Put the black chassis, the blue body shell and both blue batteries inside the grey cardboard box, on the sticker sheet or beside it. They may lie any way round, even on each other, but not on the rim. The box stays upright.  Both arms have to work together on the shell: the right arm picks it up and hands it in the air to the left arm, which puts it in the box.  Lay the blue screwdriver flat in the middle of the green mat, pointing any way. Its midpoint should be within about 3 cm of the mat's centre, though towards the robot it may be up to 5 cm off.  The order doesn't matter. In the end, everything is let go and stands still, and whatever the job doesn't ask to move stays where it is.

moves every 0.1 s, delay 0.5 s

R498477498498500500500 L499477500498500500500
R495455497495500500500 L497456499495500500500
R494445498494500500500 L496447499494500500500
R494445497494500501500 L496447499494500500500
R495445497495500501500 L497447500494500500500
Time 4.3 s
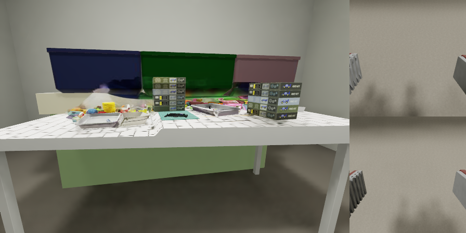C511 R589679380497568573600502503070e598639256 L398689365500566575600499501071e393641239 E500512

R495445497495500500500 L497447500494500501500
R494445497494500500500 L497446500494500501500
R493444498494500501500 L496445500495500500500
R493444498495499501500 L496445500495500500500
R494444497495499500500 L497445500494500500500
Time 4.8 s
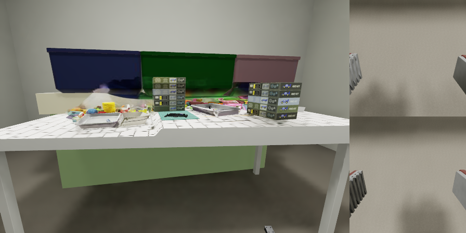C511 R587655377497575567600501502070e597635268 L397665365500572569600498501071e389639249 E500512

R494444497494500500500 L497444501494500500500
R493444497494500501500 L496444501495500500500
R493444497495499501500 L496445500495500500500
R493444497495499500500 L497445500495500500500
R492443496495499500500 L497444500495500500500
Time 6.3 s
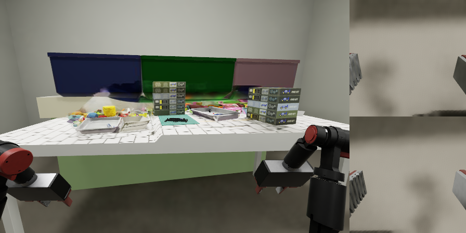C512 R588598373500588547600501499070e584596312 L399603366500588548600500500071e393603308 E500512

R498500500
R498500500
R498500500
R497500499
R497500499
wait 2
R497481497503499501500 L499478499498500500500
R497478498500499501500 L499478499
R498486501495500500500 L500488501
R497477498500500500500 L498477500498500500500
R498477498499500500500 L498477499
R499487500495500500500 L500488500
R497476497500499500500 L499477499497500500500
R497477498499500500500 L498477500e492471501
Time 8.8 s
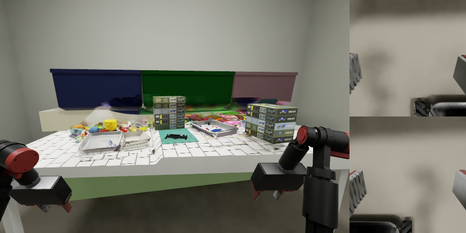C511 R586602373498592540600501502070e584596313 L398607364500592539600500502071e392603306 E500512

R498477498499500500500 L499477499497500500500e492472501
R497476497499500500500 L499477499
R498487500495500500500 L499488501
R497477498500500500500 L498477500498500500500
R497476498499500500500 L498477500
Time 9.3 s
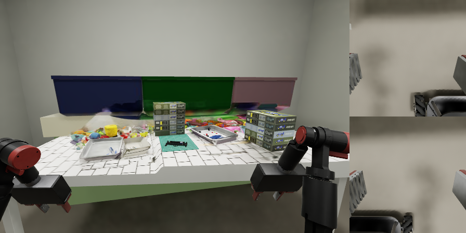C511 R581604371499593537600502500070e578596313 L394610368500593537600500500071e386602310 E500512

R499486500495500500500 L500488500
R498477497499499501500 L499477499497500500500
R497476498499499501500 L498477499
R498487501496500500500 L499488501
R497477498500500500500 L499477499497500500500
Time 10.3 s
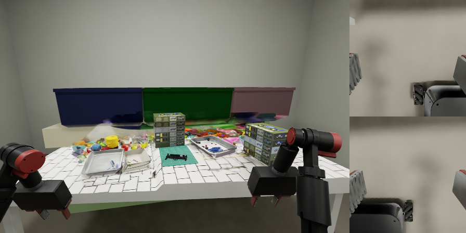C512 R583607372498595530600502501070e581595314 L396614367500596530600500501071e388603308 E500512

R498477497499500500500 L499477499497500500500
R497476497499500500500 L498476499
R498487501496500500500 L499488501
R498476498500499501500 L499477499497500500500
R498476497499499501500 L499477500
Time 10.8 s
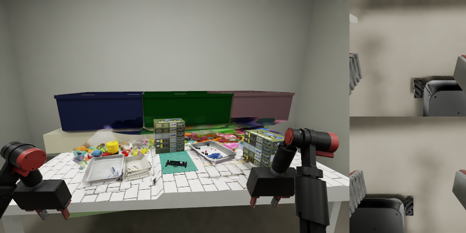C511 R576605371498596526600501501070e575591314 L390612366500596527600499501071e381598308 E500512

R498487501495500500500 L499488501
R497477497499500500500 L498477499498500500500
R498476497499500500500 L498477499
R499487501496500500500 L500488501
R497476498499500500500 L499477499497500500500
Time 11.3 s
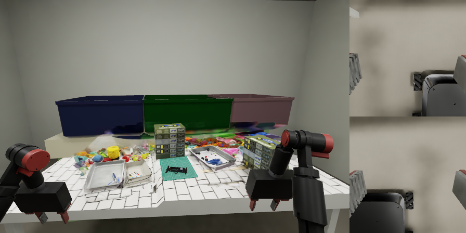C511 R582608371498597524600502501070e580593315 L395615367500597523600499502071e386599308 E500512

R497476498499500500500 L498477500
R498487501495500500500 L499488501
R497476497499500500500 L499477499498500500500
R497476497499499500500 L499477499
R499487501496499500500 L500488501
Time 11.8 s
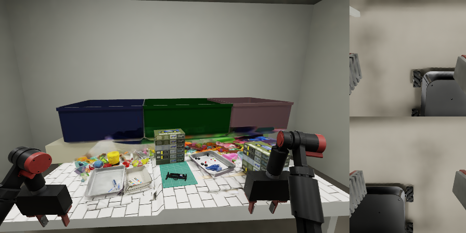C511 R577611370498598519600501501070e577593314 L392620364500598520600499503071e383601305 E500512

R498477497499500501500 L499477499497500500500e496471502
R497476498499500500500 L498477499e495470501
R498487501496500500500 L499488501
R498476497499500501500 L499477499497501500500
R498476497499500500500 L498477499
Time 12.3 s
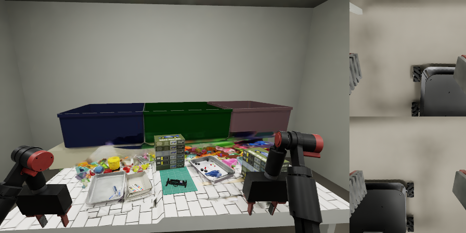C512 R576615369499599516600501501070e576595314 L391623366500598518600499502071e382602307 E500512

R498487501496500499500 L499488501
R497476497499500500500 L499477499498500500500
R498476498498500501500 L499477499
R498487501495500500500 L499488501
R497476497499499500500 L498477499497500500500
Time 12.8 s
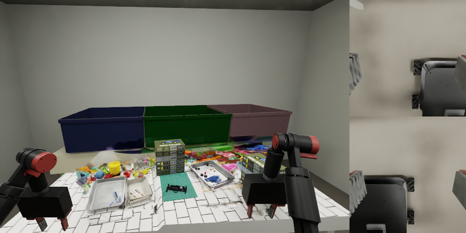C511 R574617365498599513600502499070e574596311 L389626365500599513600499500071e379603306 E500512

R498476498499499500500 L499476499
R499487501496500500500 L500488501
R497476497499500501500 L498477499497500500500
R497476497499500500500 L498477500
R498488501496500499500 L500488502
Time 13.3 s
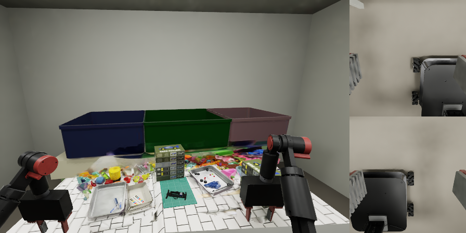C512 R576619367499600508600501500070e577594313 L391629365501599511600499501071e382602306 E500512

R497476497499500501500 L499477499498500500500
R498475498499500501500 L499477499
R499488501496500500500 L499488501
R499497501496499499500 L499494499
R499498500 L499490500499500501500
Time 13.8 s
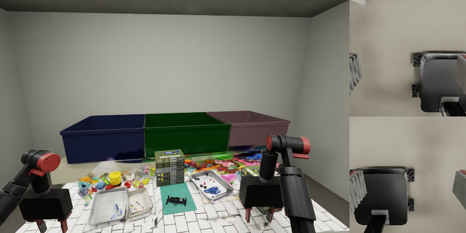C511 R574620367499600505600501501070e576594314 L390630366501600507600499502071e381600307 E500512

L499490500
L500491500
L500492500499500500500
L499493500
L500493500
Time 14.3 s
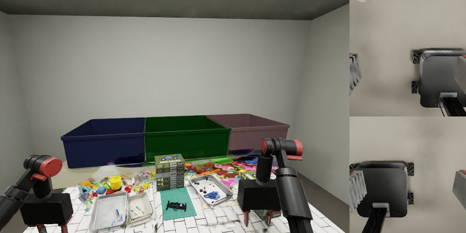C512 R574625366499600501600501502070e576596313 L390635363501600505600499503071e382604304 E500512

L500494500
L500495500499500500500
L500495500
L500495500
L499495500
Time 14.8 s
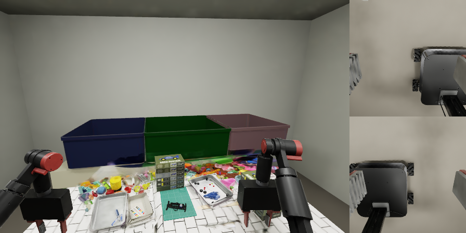C511 R573625365499600501600501500070e574595312 L388631366500600504600500500071e380600309 E500512

L499495500
L500495500
L500495500499500500500
L500496500
L500495501
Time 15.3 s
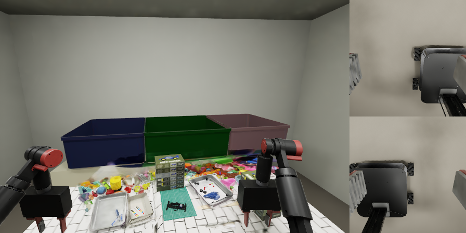C511 R573625365499600501600501500070e574595312 L388628366500600503600500500071e380598310 E500512

L500495500
L500496500
hold
hold
hold
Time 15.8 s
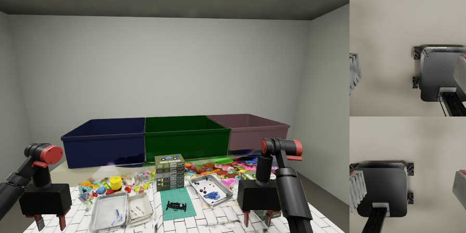C511 R573625365499600501600501500070e574595312 L388626366500600502600500501071e380596311 E500512

hold
E500732
E500732
E500691
E500621
E500549
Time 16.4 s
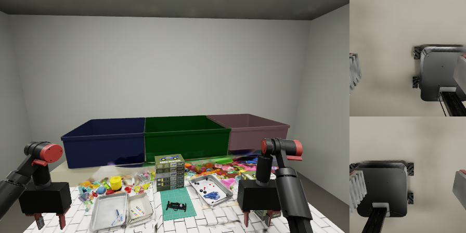C511 R573625365499600501600501500070e574595312 L388625366500600502600500501071e380596311 E500516

E500509
hold
hold
B505499501
B510499501
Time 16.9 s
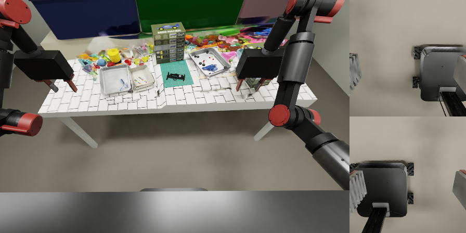C556 R574619357499600501600501500070e576589304 L389619356500600502600500501071e382589302 E500556

B515498500
B518498500
B519497500
B519497500
B519497500
B518497500
B518497500
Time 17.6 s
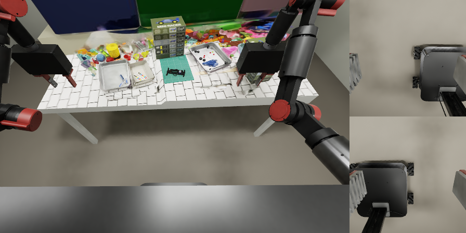C558 R574618357499600501600501500070e576589304 L389618357500600502600500501071e382589302 E500558

B518497500
B519496500
B519496500
B519496500
B519497500
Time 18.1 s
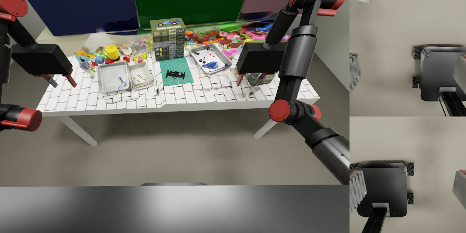C558 R574614361499600501600501501070e576585308 L389614360500600502600500502071e383585305 E500558

B518497500
B518497500
B518497500
B519497500
B519497500
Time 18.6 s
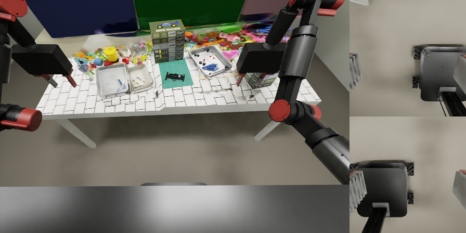C558 R577611364499600501600501501070e579581311 L392611362500600502600500502071e386582308 E500558

B519497500
B519497500
B519497500
B518497500
B518496500
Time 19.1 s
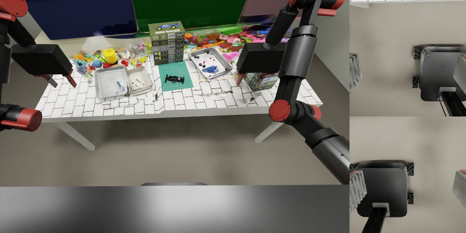C559 R571618361499600501600501501070e573589308 L386619359500600502600500502071e380589304 E500558

B518496500
B519496500
B519497500
B519497500
B519497500
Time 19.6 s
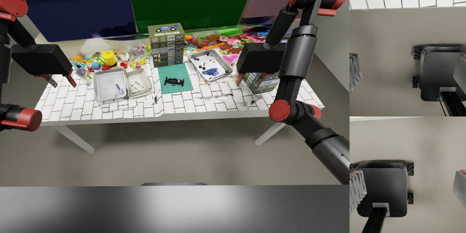C558 R573613364499600501600501500070e574584312 L388613364500600502600500501071e381584310 E500558

B519497500
B519497500
B518497500
B518497500
B518497500
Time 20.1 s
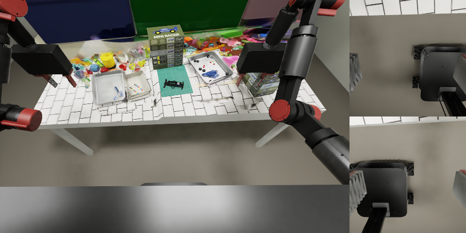C558 R570611360499600501600501500070e571582307 L385612361500600502600500501071e377582306 E500558

B518497500
B519497500
B519496500
B519496500
B519496500
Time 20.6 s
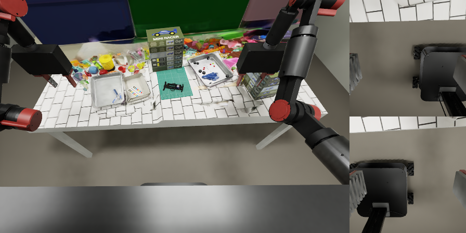C558 R575614360499600501600501501070e576584307 L390614359500600502600500502071e383585304 E500558

B519497500
B519497500
B519497500
B518497500
B518497500
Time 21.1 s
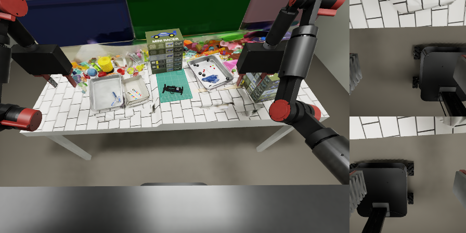C558 R572615363499600501600501501070e574585310 L387615362500600502600500502071e380586308 E500558

B518497500
B518497500
B519497500
B519497500
B519497500
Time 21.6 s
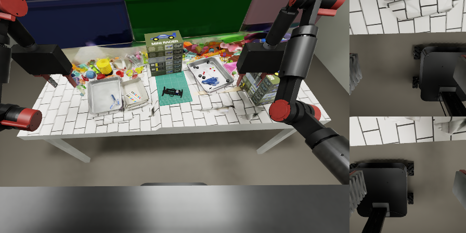C557 R574613361499600501600501500070e576583308 L389613361500600502600500501071e383584306 E500558

B519496500
B519496500
B519496500
B519497500
B518497500
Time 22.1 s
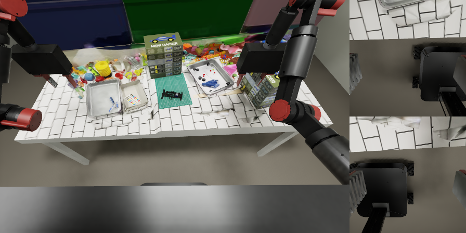C558 R571616359499600501600501501070e573587306 L386616357500600502600500502071e380587302 E500558

B518497500
B518497500
B519497500
B519497500
B519497500
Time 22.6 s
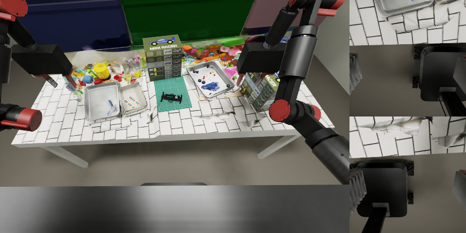C558 R574615360499600501600501499070e575586307 L389616361500600502600500500071e382586306 E500558

B519497500
B518497500
B518497500
B518496500
B519496500
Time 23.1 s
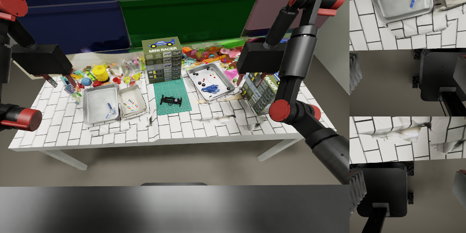C558 R579615363499600501600501500070e581586310 L394615362500600502600500501071e387586307 E500558

B519496500
B519497500
B519497500
B519497500
B519497500
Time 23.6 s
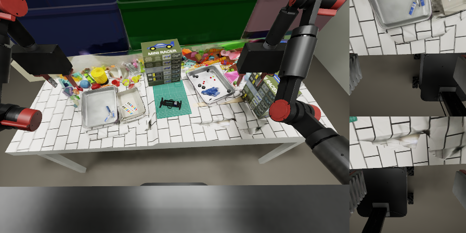C558 R575612360499600501600501500070e576582307 L390612360500600502600500501071e383582305 E500558

B518497500
B518497500
B518497500
B518497500
B519497500
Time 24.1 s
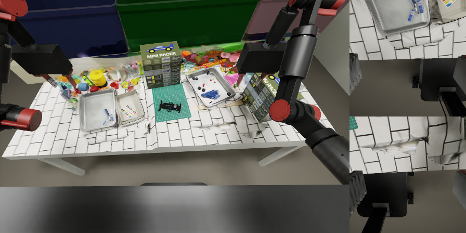C558 R577613362499600501600501501070e579583309 L392613360500600502600500502071e385583306 E500558

B519497500
B519497500
B519496500
B519496500
B519496500
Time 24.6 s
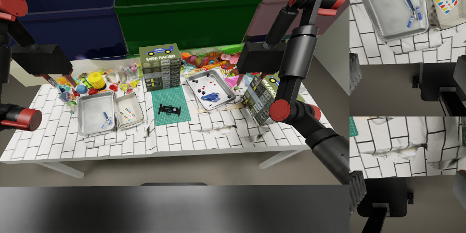C558 R572615362499600501600501500070e573585309 L387615362500600502600500501071e380586307 E500558

B519497500
B518497500
B518497500
B518497500
B519497500
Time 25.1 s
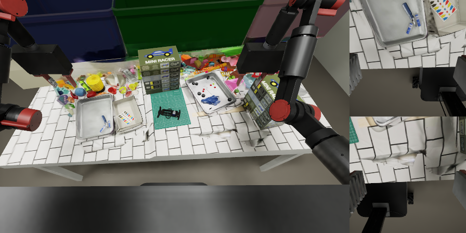C558 R574615361499600501600501501070e576585308 L389615360500600502600500502071e383585305 E500558

B519497500
B519497500
B519497500
B519497500
B519497500
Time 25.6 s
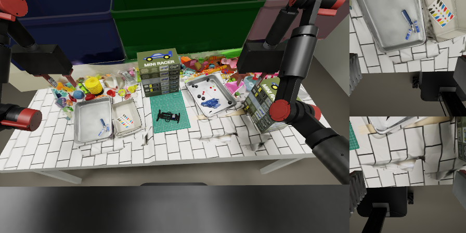C557 R577613366499600501600501502070e580584313 L392614362500600502600500503071e386584307 E500558

B518496500
B518496500
B518496500
B519497500
B519497500
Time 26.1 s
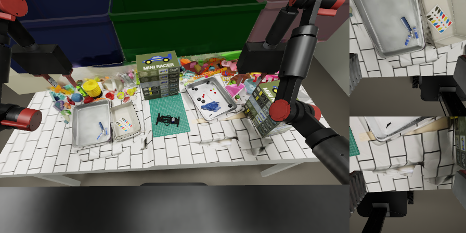C558 R576619363499600501600501500070e578589310 L391619362500600502600500501071e384589307 E500558

B519497500
B519497500
B518497500
B518497500
B518497500
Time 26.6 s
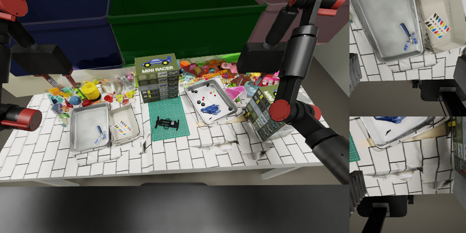C558 R573613360499600501600501500070e575584307 L388613359500600502600500501071e382584304 E500558

B519497500
B519497500
B519497500
B519497500
B518496500
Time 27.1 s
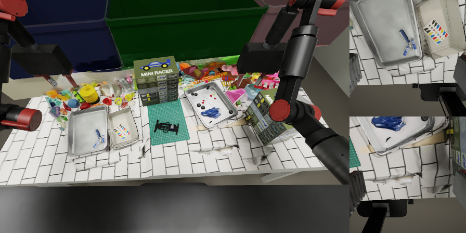C558 R572616363499600501600501500070e573587310 L387616363500600502600500501071e380587308 E500558

B518496501
B518496500
B519497500
B519497500
B519497500
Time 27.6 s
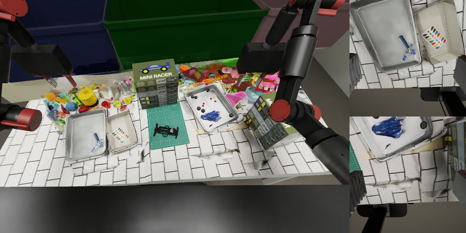C558 R575616360499600501600501500070e576586307 L390616360500600502600500501071e383587306 E500558

B519497500
B519497500
B519497500
B519497500
B518497500
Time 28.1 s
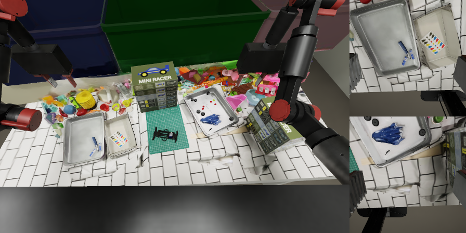C558 R571613360499600501600501500070e572584307 L386613360500600502600500501071e379584305 E500558

B518497500
B518497500
B518497500
B519496500
B519496500
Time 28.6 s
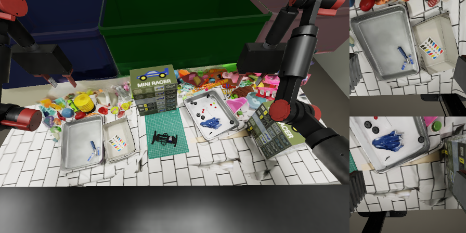C557 R574617362499600501600501501070e576588309 L389617361500600502600500502071e382588306 E500558

B519496500
B519497500
B519497500
B519497500
B518497500
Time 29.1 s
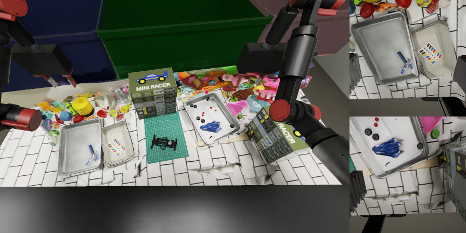C558 R576612356499600501600501500070e577583303 L391613356500600502600500501071e384583301 E500558

B518497500
B513497500
B509498500
hold
hold
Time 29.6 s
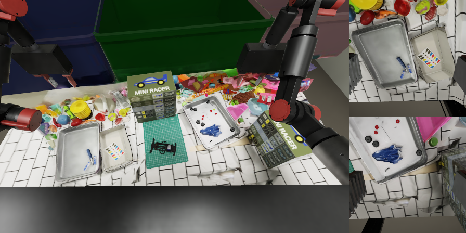C558 R573615359499600501600501501070e575585306 L388615356500600502600500502071e382586301 E500558

hold
hold
hold
L500503499e500501499
L499514498499501499500e499509495
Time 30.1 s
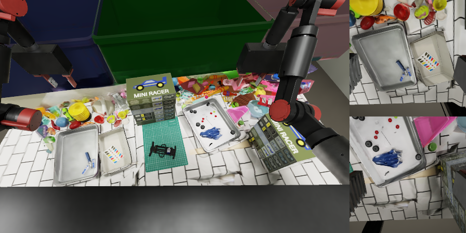C557 R576613362499600501600501501070e578584309 L391613360500600502600500502071e385584305 E500558

L498530495499502499500e497520489
L498544490500503500500e496531481
L497555484500504500500e495539474
L496563478499504500500e495543467
L495569471499505500500e494545459
L495571464499506500500e493545451
L495570457499506500500e492542445
L494567451499506500500e492537439
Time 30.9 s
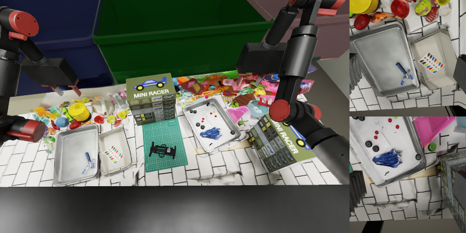C557 R576613362499600501600501501070e578584309 L391627357501600502600499498071e383594299 E500558

L494561445499507501500e492531435
L494554442499507501500e493525433
L494547441499507500500e493518434
L495538443500507500500e493511437
L496530447500507501500e494505443
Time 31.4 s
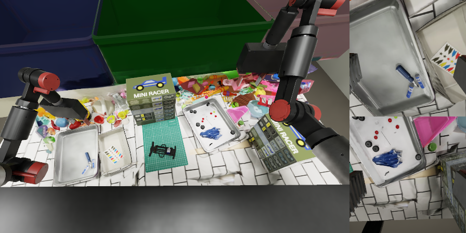C557 R576613362499600501600501501070e578584309 L389663340501600501599499487071e380616275 E500558

L497523453499506501500e495500452
L498516461499505500500e496498461
L498510472500504500500e497497471
L499506484e498498483
L500502494e499499494
